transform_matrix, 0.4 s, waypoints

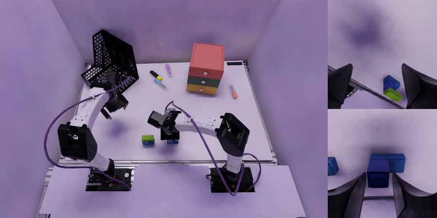R 183 -2 51, 33 -1 -94, -1 -100 1, 42. L 289 273 147, 23 22 -95, 67 -74 -1, 81. Camera -185 8 952, 52 2 -86, 0 -100 -2
right matrix: 0.942 -0.011 0.335 0.183 -0.008 -1.000 -0.012 -0.002 0.335 0.008 -0.942 0.051; gripper: 0.042
left matrix: 0.706 0.670 0.230 0.289 0.631 -0.742 0.224 0.273 0.321 -0.013 -0.947 0.147; gripper: 0.081

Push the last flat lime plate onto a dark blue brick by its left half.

right matrix: 0.945 -0.002 0.328 0.182 -0.001 -1.000 -0.005 -0.001 0.328 0.005 -0.945 0.059; gripper: 0.043
left matrix: 0.756 0.605 0.249 0.343 0.569 -0.796 0.206 0.299 0.323 -0.013 -0.946 0.111; gripper: 0.082
